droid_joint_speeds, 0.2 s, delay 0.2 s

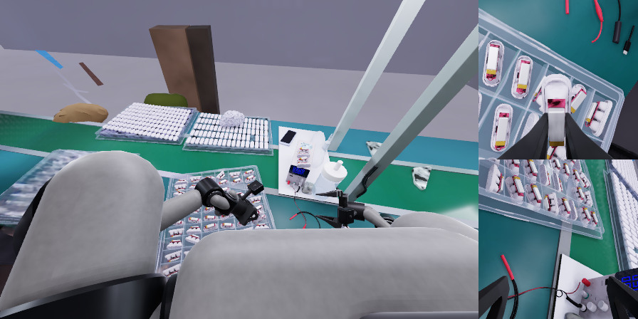R joints 39 41 29 -108 -3 -57 -63, 349 -243 151, 42 80 -44, 74 -3 67, 77. L joints -8 50 -49 -128 38 53 -8, 324 0 124, 5 -60 -80, -80 -51 33, 13. Torso joints 706. Base. Camera 60 62 705, 69 -1 -72, -2 -100 0

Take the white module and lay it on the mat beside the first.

[-0.15, -0.29, -0.26, 0.07, -0.12, -0.07, 0.13, 0.13, 0.23, -0.74, 0.17, 0.57, 0.02, -0.56, -0.32, 1.00, 0.000, 0.000, 0.000, 0.00]
